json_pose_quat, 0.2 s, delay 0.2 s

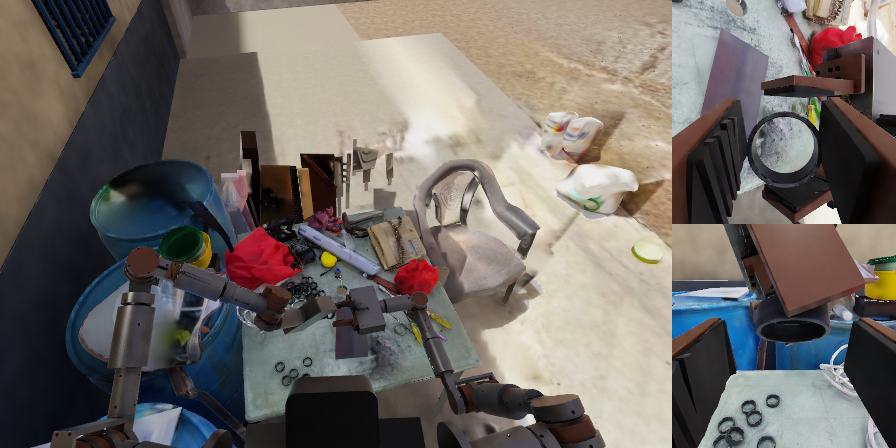R 435 -10 247, -17 99 3, 99 17 0, 52. L 437 15 266, 47 -52 -71, 13 -76 64, 32. Camera -114 -10 1256, 68 -1 -73, -3 -100 -2
{"right": {"position": [0.435, -0.010, 0.247], "rotation": [0.549, -0.448, -0.533, -0.463], "gripper": 0.052}, "left": {"position": [0.437, 0.015, 0.266], "rotation": [0.317, 0.914, 0.143, 0.208], "gripper": 0.032}}

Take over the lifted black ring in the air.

{"right": {"position": [0.434, -0.006, 0.248], "rotation": [0.550, -0.447, -0.532, -0.463], "gripper": 0.047}, "left": {"position": [0.437, 0.014, 0.266], "rotation": [0.318, 0.914, 0.143, 0.208], "gripper": 0.021}}
